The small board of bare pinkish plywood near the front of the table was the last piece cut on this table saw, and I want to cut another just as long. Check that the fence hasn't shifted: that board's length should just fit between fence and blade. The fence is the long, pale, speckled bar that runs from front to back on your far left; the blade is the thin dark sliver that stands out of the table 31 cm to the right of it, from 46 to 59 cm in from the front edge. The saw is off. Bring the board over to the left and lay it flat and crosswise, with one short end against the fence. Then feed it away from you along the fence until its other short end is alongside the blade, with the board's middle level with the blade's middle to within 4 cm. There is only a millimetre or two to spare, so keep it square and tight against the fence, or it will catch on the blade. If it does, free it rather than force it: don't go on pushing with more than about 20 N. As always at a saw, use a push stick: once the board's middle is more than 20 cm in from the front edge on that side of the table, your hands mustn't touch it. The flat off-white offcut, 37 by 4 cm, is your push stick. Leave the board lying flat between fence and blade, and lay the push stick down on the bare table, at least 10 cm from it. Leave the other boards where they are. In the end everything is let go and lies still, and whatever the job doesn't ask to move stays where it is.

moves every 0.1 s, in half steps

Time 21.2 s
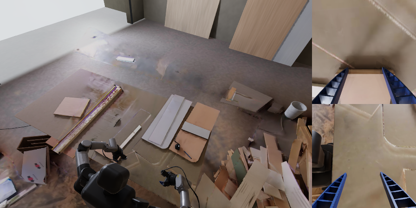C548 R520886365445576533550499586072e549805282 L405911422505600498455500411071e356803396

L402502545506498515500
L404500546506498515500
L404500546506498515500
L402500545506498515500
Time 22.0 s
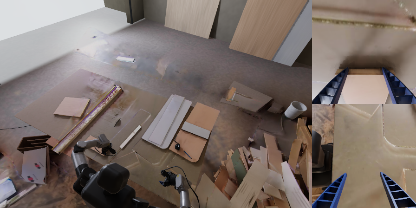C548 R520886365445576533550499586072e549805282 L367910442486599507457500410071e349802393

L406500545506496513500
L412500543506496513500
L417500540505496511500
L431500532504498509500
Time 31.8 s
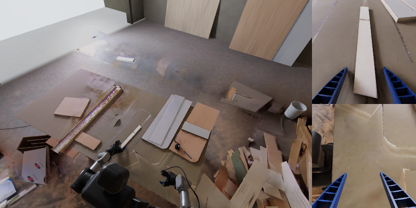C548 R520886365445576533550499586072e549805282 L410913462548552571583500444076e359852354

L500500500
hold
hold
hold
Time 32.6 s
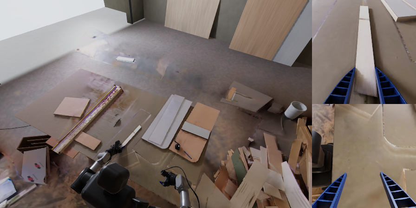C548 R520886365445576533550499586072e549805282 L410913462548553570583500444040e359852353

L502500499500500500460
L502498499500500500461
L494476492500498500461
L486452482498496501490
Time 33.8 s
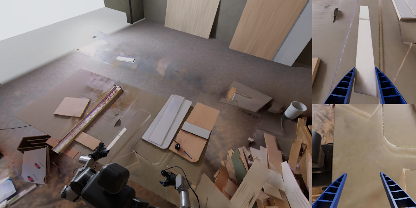C548 R520886365445576533550499586072e549805282 L374886433536562570590497456040e339842320

L365474415492488508490
L367474414492488506490
L364474413490488507490
L365472415490488507490
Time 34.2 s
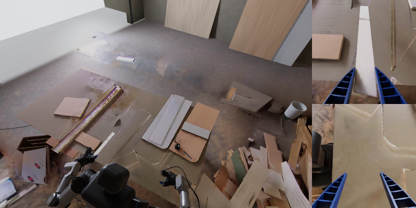C548 R520886365445576533550499586072e549805282 L348880416529567568593497463040e332826304

L362474414492488506490
L364476413492486506490
L363474411492486506490
L366472412492486506490
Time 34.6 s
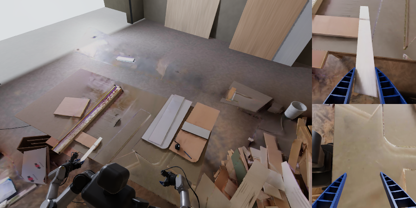C548 R520886365445576533550499586072e549805282 L321875398521572566596498471040e331814293

L365472415491486504490
L367472414491486504490
L372474421492486506490
L380476426492488506490
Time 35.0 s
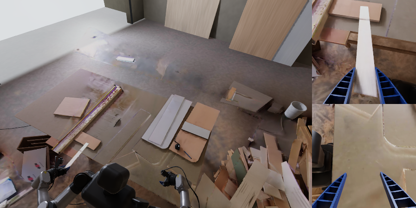C548 R520886365445576533550499586072e549805282 L295870381514577562598499479040e331808291

L406500449495492502490
L424524472496494502490
L458536494
L478536505
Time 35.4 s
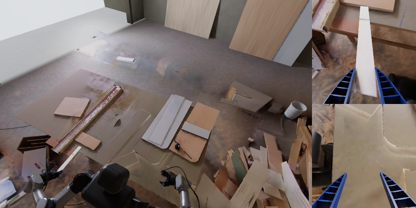C548 R520886365445576533550499586072e549805282 L282875375510579561599500483040e328809296

L494522507
L500508504
hold
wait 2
L504516505
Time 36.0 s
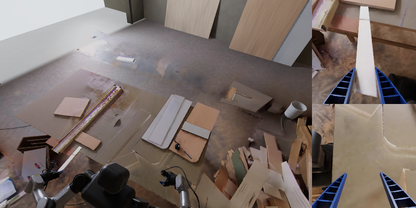C548 R520886365445576533550499586072e549805282 L281877376511579561599500483040e327811297

L508530509
L514534516
L515532520
L518520525
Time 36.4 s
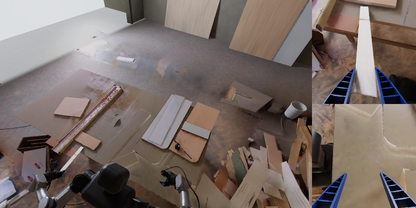C548 R520886365445576533550499586072e549805282 L284883379510579561598500483040e328814299

L516510528
L515502529
L515500530
L518500536
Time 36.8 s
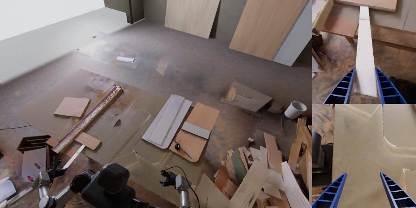C548 R520886365445576533550499586072e549805282 L286884385510579561599500483040e327814300

L518500542
L523500553
L526500559
L529498562
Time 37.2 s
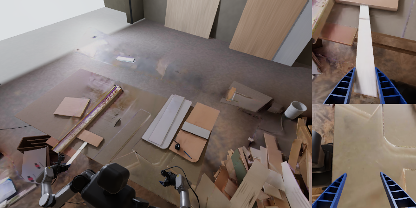C548 R520886365445576533550499586072e549805282 L290884395510579561599500483040e325815304

L529498562
L528498564
L528500564
L529500562
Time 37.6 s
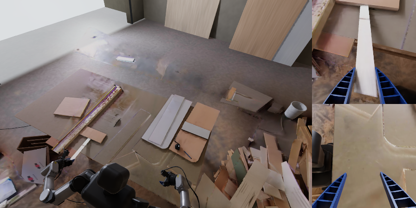C548 R520886365445576533550499586072e549805282 L295884407510579561599500483040e322815311

L529498562
L527498562
L528498564
L527500562
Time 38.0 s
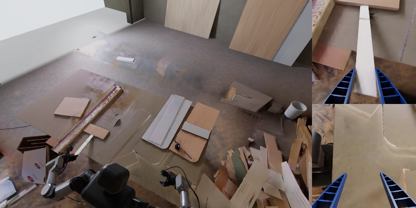C548 R520886365445576533550499586072e549805282 L301884419510579561599500483040e320816319

L527498562
L526498559
L523498553
L518500540
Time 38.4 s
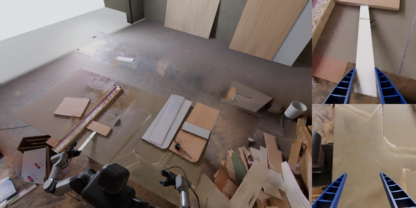C548 R520886365445576533550499586072e549805282 L305884430511579561599500483040e319816327

L514498533
L508498518
L503498507
hold
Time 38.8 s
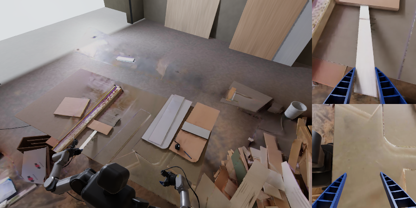C548 R520886365445576533550499586072e549805282 L307884433511579561598500483040e319817330

hold
L500500504
L501500508
L503500512
L503500512
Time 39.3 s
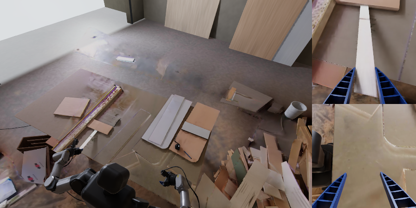C548 R520886365445576533550499586072e549805282 L307884435511579561598500483040e319817331

L503498512502502499490
L501498508
L501498508
L504498509
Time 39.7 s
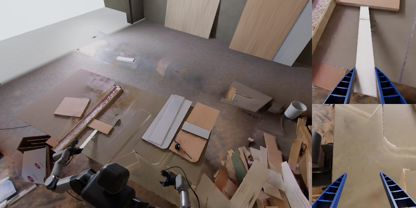C548 R520886365445576533550499586072e549805282 L307884436511578561598500482040e319817332

L505498511
L503500512
L503500512
L503500507
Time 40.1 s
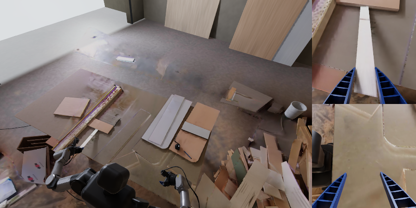C548 R520886365445576533550499586072e549805282 L307884438511578561598500482040e319817334

L503498507
L501498508
L502500510500502500490
L502500510
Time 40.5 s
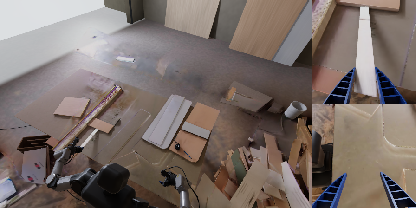C548 R520886365445576533550499586072e549805282 L307884440512578561598500481040e319817335

L503500512
L503498507
L505498507
L506500508
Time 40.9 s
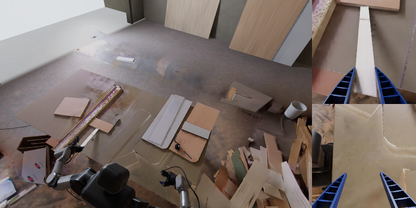C548 R520886365445576533550499586072e549805282 L308884441512578561598500481040e319817337

L505500511
L505500511
L505498511
L503498507
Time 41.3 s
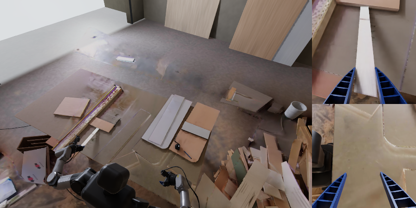C548 R520886365445576533550499586072e549805282 L309884443512578561598500481040e319818339

L503500507
L503500507
L504500509
L505498511
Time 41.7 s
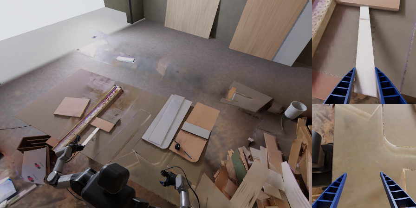C548 R520886365445576533550499586072e549805282 L309884444512578561598500481040e319818340

L505498511
L503498507
L502500504
hold
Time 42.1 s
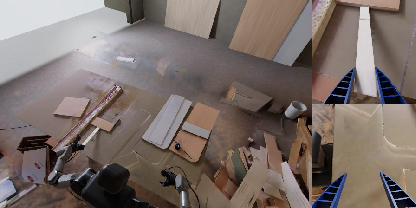C548 R520886365445576533550499586072e549805282 L310884445512578561598500481040e320818341

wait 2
L504500514
L509500525
L512498536500502500490
L513498540
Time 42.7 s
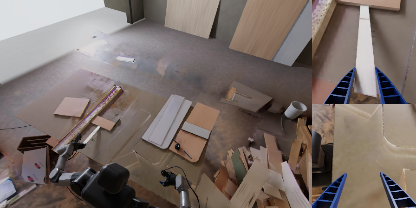C548 R520886365445576533550499586072e549805282 L311884450512579561598500481040e321818346

L515498544500504500490
L517498543
L517498543
L518498542
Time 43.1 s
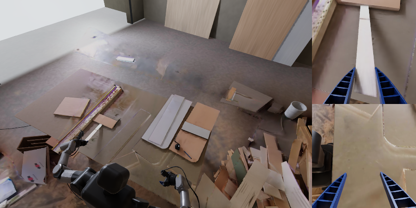C548 R520886365445576533550499586072e549805282 L314884459513579560598500479040e323818355

L518498542
L518498542
L517498538
L516498537
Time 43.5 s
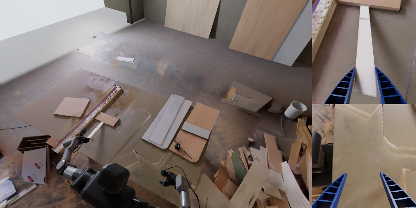C548 R520886365445576533550499586072e549805282 L317884467513579560598500479040e327818363

L515498529
L512498523
L506500513
L502500505
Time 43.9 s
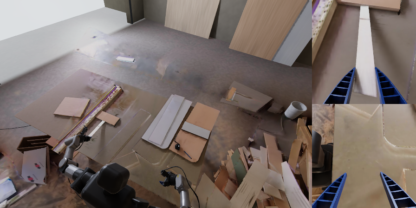C548 R520886365445576533550499586072e549805282 L318884471513579561598500479040e329818366

hold
hold
hold
L501500473504498498490
L502500449506494499490
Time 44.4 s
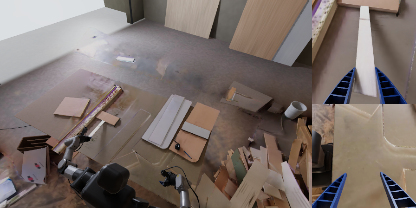C548 R520886365445576533550499586072e549805282 L319883468513577562598500480040e327820361

L498524425513484501490
L500540415520476500490
L502568410522468499490
L501578423529464501490
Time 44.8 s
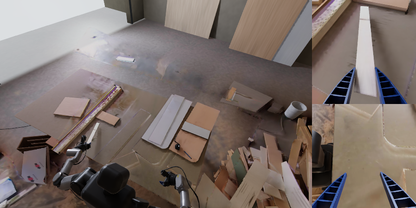C548 R520886365445576533550499586072e549805282 L319892453498566575600502501040e327829338

L508578433528468499490
L509572441523470499490
L504554465517478499490
L506548478512486497490
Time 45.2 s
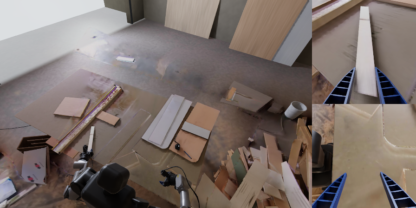C548 R520886365445576533550499586072e549805282 L320906443484554582598501518040e344847324

L499532492506492499490
L500530496
L498512501
L499506498
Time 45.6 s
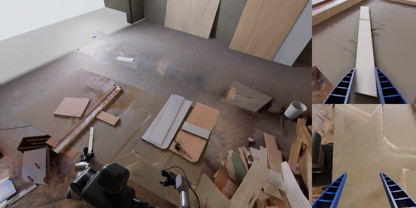C548 R520886365445576533550499586072e549805282 L320911442482553583598500521040e348849325

hold
hold
L500502500500500500527
L500502500500500500527
L500500500500500500523
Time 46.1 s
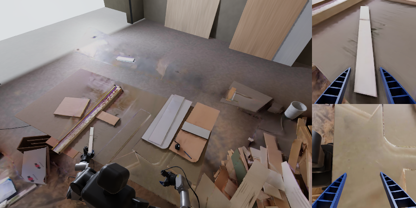C548 R520886365445576533550499586072e549805282 L320911442482553583598500521063e348849325

L500500500500500500506
hold
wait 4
L501480493
L503460486
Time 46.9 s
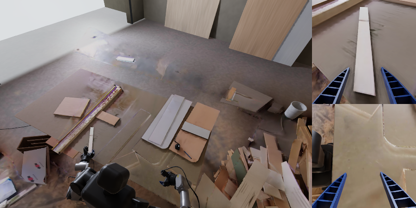C548 R520886365445576533550499586072e549805282 L321908442483553583598500520066e347849323

L499438478497502499500
L500428474496504500500
L499426477496506500500
L501436478493508499500
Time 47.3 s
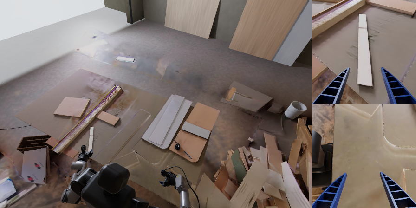C548 R520886365445576533550499586072e549805282 L322895437486556582599500517066e342844316

L499450483494508501500
L497464488496506502500
L497484493
L497492497
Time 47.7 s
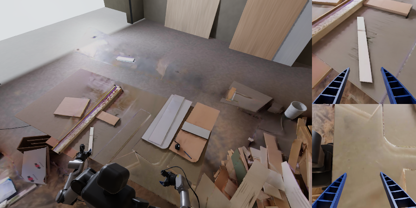C548 R520886365445576533550499586072e549805282 L322889435489558581599501513066e337839314

hold
hold
hold
hold
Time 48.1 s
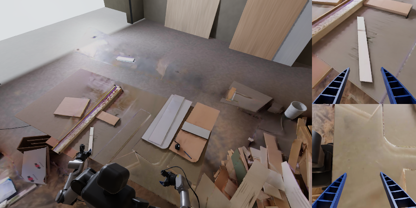C548 R520886365445576533550499586072e549805282 L322889435489558581599500513066e337839314

hold
hold
hold
hold
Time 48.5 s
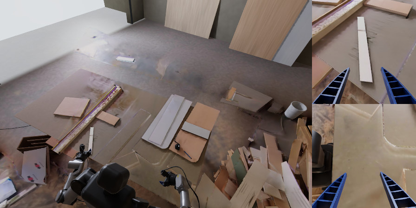C548 R520886365445576533550499586072e549805282 L322889435489558581599500513066e337839314

hold
hold
hold
hold
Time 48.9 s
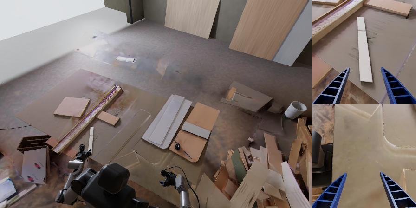C548 R520886365445576533550499586072e549805282 L322889435489558581599500513066e337839314

done
